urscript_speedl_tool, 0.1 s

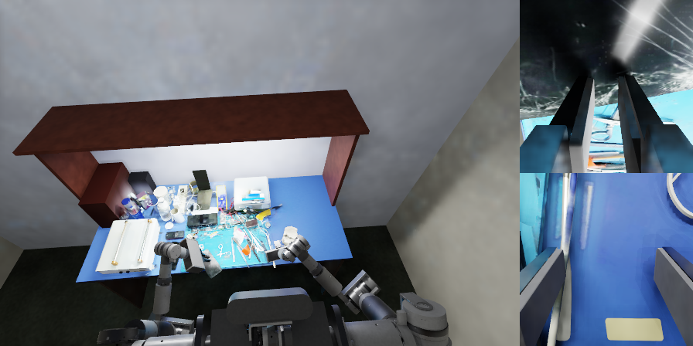R 51 1230 539, -13 88 45, 97 0 26, 42. L -298 1221 501, 46 87 20, -39 -1 92, 11. Camera 1251, -2 75 66, 100 3 0

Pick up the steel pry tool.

speedl(in_tool([-0.009, 0.002, 0.015, 0.00, 0.00, 0.00]), a=5) # right
rq_move(121) # right
speedl(in_tool([0.000, 0.000, 0.000, 0.00, 0.00, 0.00]), a=5) # left
rq_move(220) # left
